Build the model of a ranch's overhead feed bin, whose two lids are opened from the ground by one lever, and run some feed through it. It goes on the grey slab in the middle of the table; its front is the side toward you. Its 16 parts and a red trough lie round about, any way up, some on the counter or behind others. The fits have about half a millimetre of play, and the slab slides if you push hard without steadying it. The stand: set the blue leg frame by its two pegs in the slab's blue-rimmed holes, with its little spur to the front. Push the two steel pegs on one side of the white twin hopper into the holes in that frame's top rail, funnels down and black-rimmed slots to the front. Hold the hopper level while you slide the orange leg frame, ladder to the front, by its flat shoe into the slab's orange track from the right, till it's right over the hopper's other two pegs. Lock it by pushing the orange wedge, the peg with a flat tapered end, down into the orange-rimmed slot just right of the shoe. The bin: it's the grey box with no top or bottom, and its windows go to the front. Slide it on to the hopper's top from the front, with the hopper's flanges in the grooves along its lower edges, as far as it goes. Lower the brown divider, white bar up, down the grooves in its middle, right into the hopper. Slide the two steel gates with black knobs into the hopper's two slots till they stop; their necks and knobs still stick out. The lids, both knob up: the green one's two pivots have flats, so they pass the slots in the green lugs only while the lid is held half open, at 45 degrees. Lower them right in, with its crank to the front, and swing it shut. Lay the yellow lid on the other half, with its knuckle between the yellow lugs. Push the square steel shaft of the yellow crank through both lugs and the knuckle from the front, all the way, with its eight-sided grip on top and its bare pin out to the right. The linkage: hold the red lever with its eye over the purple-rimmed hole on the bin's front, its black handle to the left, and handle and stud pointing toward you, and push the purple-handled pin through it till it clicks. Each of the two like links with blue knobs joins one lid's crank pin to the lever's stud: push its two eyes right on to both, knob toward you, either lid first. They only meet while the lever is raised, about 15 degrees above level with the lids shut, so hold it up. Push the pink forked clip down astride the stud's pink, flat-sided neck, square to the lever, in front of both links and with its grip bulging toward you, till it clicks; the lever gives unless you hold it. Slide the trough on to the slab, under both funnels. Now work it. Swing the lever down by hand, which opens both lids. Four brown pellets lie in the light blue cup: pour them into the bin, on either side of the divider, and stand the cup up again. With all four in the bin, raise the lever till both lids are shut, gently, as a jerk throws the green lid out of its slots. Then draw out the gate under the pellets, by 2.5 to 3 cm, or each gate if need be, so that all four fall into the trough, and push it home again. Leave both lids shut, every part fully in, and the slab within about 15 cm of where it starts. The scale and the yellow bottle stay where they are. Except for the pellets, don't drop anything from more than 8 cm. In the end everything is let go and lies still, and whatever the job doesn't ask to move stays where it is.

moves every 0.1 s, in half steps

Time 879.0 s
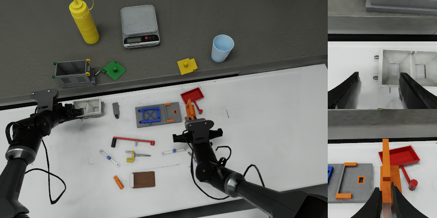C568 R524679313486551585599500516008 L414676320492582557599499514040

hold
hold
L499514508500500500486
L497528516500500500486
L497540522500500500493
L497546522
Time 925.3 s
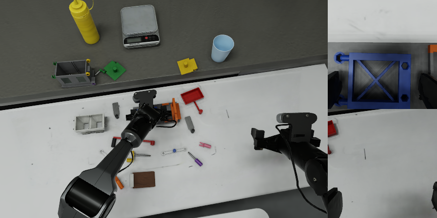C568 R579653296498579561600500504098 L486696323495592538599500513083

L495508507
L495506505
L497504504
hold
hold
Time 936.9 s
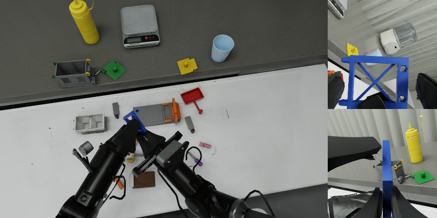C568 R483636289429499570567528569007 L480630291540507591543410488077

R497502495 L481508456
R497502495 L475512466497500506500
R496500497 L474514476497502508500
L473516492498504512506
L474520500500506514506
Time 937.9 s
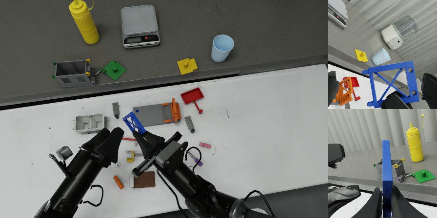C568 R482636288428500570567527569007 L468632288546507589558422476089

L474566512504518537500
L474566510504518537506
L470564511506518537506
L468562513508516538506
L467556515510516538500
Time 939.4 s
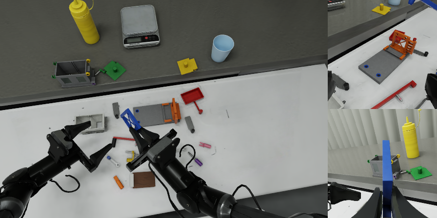C568 R479642294432504574572524565007 L451661293566534567572495431098

R491540555491526491494 L465540519507500517500
R494544550490526488494 L475524514503496507500
R492550549488526486494 L484512512500492500500
R494538536490520488494 L486506510498490498500
R493544533488522486494 L488506510498490498500
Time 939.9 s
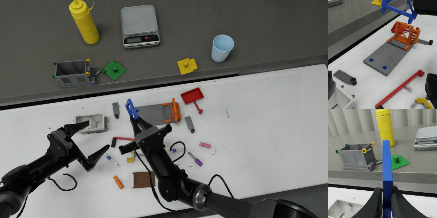C568 R477653304448515584585520549007 L449664293567536565570501428098

R488550535488526484494 L488506510498490498500
R485560542487530482494 L488506510498490498500
R487566542487532482494 L488504510498490498500
R494540527490522488494 L489506508498492498500
R496540524492518489494 L493506505498494498500
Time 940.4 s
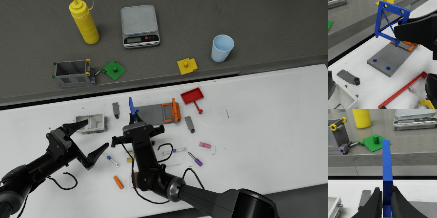C568 R474667312468529590595511530007 L448665295565535568572501431098

R494544523492516487494 L496504501
R493540521492514489494
R497540516492510489494 L501504496
R500532514493508491494 L503502496
R500524514495506493494
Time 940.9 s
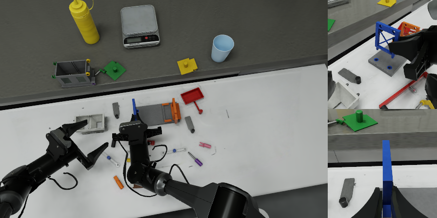C568 R475679315482536591598503518007 L448665295564535568573500431098

R500514512497502495494
R498506512498500498494
R496500512
R494496511500500502494
R494492509
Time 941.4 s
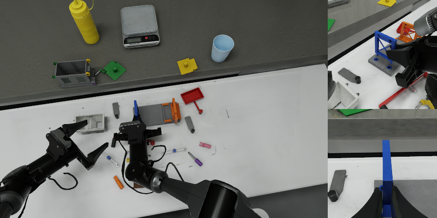C568 R475685317486539591599499515007 L448665295564535568573500431098

R495490507
R495492505
R495494505
R493488505501496504494
R493480505503496505494
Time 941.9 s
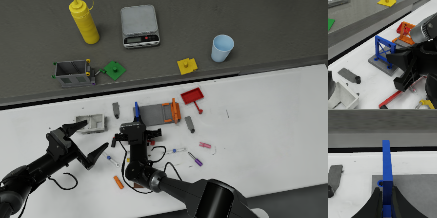C568 R476688317488540591599498514007 L448665295564535568573500431098

R493476505503494505494
R493476505503494505494
R493476505503494507494
R493478505501494506494
R493480503501496504494
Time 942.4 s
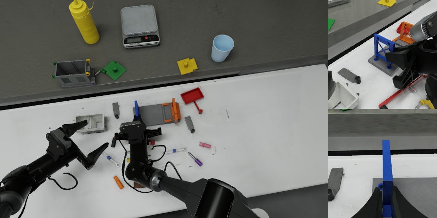C568 R475687318487538591599499515007 L448665295564535568573500431098

R494484499
R496488497
R496494497
hold
hold
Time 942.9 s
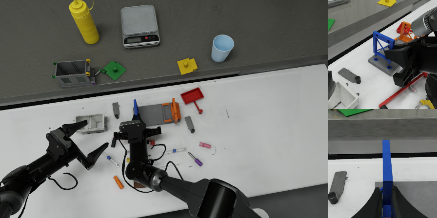C568 R475686317485538591599500516007 L448665295564535568573500431098

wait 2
R500502498498498500494
R501504496
R499504494498496500494
R499502494
R499504496
R498508498
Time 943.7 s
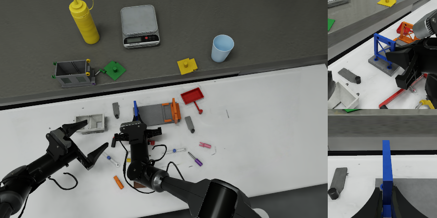C568 R475687317484539591598500518007 L448665295564535568573500431098

R498510500
R498512500
R500512498
R500514498
R500514498
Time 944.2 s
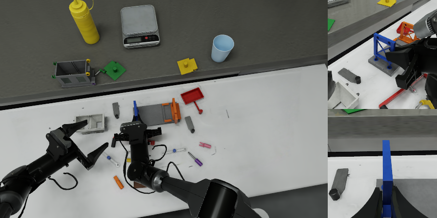C568 R475686317483539591598501518007 L448665295564535568573500431098

R500512498
R500512498
R500512498
R500512498
R500510500
R500504500
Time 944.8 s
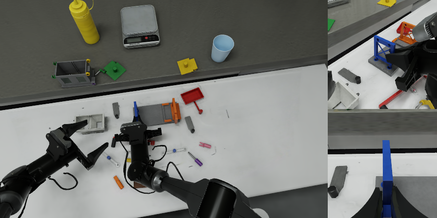C568 R475688317483539590598500518007 L448665295564535568573500431098

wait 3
R500500500
hold
R500502500
hold
R500504500
R500506500
R500506500
R500504500
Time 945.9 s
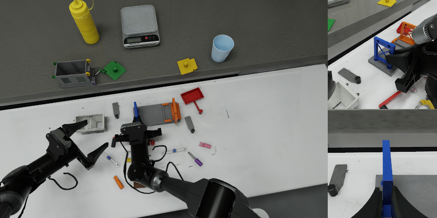C568 R475689317483539590598500518007 L448665295564535568573500431098

R500504500
R500504502
R500506502
R500506502
R500508502
R500508502
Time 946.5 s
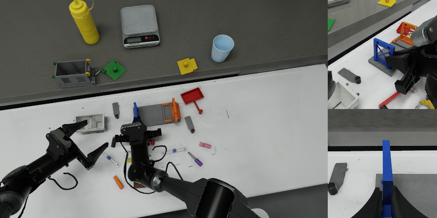C568 R475690317483539590598500518007 L448665295564535568573500431098

R500508502
R500506502
R500504502
R500504502
hold
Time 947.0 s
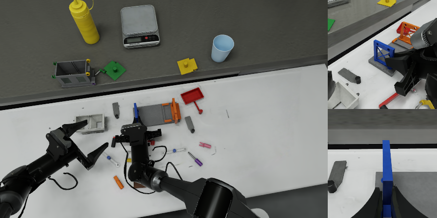C568 R475691317483539590598500518007 L448665295564535568573500431098

hold
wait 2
R500502502500502500514
R500502502500502500510
R500502502500500500507
R500496500
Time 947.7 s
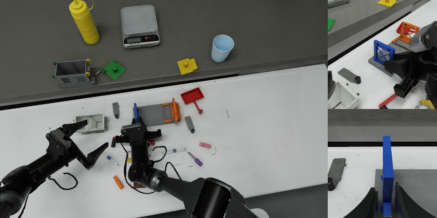C568 R474693317483539590598499518017 L448665295564535568573500431098

R500492500
R500492502
R501486492
R501482482
R505472466
R511468457
R544458463496502499506
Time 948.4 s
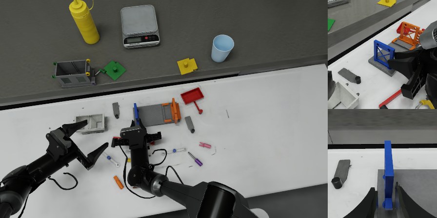C568 R474689313483539590598500519017 L448665295564535568573500431098

R575448474494502497506
R593452487492504497511
R594464495490504496508
R589476498488502496500
R590494494488500496508
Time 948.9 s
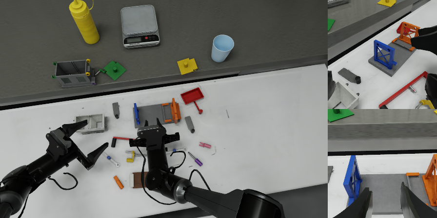C568 R491677309484543589599501517031 L448665295564535568573500431098

R586506494489500494508
R576514492489500494500
R562516494491500494500
R550518494492498497506
R541522494493498495506
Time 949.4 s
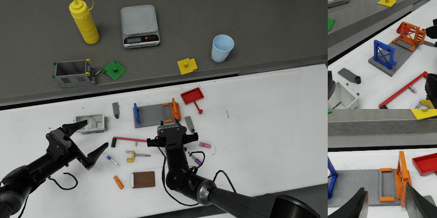C568 R505675309485547587599501516040 L448665295564535568573500431098

R535524495493498495500
R529524497495500495500
R527524496495500495500
R525524496495500495500
R525524496495500495500
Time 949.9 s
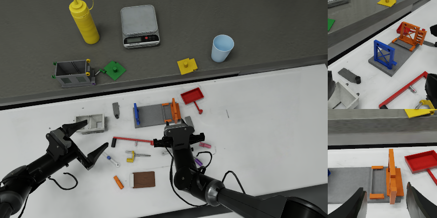C568 R509675308485548587599501517042 L448665295564535568573500431098

R525526496495500495500
R521526495495500495500
R515524496495500495500
R511524498495500495500
R509524497495500495500
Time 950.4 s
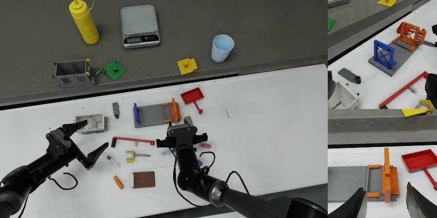C568 R511675308485548586599502517042 L448665295564535568573500431098

R509524497495500495500
R509524495495500495500
R509520497
R504516499
R502512498
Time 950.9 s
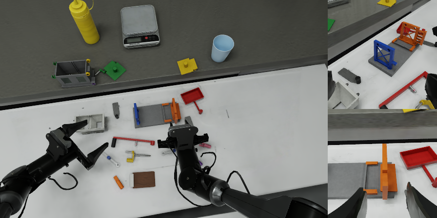C568 R512677308485550585599501517042 L448665295564535568573500431098

R502510498
R500508500
R500504500
hold
hold
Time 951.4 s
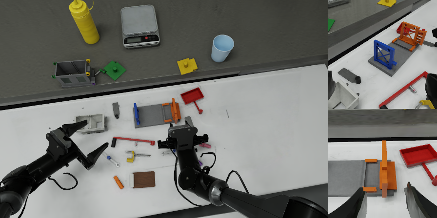C568 R512678308485550585599500517042 L448665295564535568573500431098

hold
R498508512502500500486
R494518523502500500486
R493524531502502502492
R489518533
